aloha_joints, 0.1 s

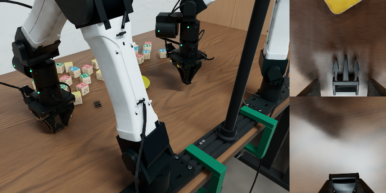R joints 35 94 57 -55 -1 49, 216 -102 56, -4 -3 -100, -26 -96 4, 18. L joints 9 109 66 -46 0 -1, 323 310 13, -1 0 -100, 20 -98 0, 38. Camera -212 458 456, 62 -54 -56, -65 -76 0
[0.165, 1.911, 1.155, -0.809, -0.003, -0.012, 0.40, 0.611, 1.641, 0.993, -0.957, -0.015, 0.858, 0.20]

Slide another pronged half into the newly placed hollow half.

[0.165, 1.911, 1.155, -0.809, -0.003, -0.012, 0.39, 0.716, 1.673, 1.109, -0.999, -0.022, 1.135, 0.00]
